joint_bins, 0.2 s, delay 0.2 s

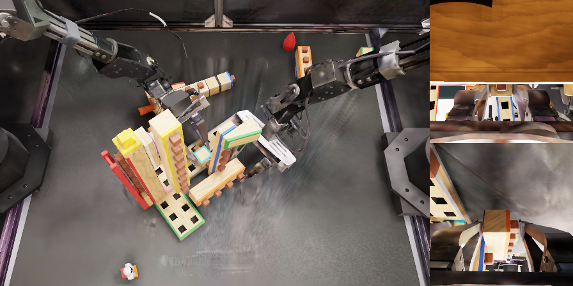R joints -14 15 36 65 32 71, -3 -45 35, -39 48 -79, -76 -65 -2, 43. L joints 30 30 28 -79 57 140, 33 34 31, -68 -54 -50, 62 -78 0, 31. Camera -254 2 729, 41 0 -91, 1 -100 0

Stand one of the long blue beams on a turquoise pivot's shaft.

128 128 128 128 128 128 0 128 128 128 128 128 128 0
